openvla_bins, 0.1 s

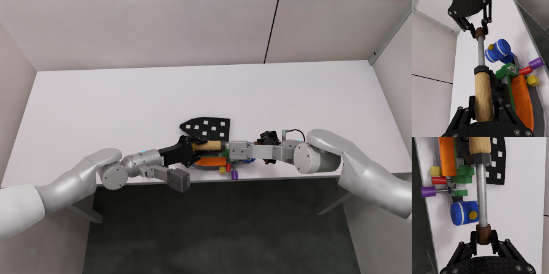R 158 24 804, -26 -7 96, -2 -100 -8, 21. L -7 27 803, 85 -22 47, 3 92 39, 25. Camera 867, -1 -47 -88

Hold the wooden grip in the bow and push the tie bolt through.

128 128 128 117 129 128 0 128 128 128 128 128 128 0
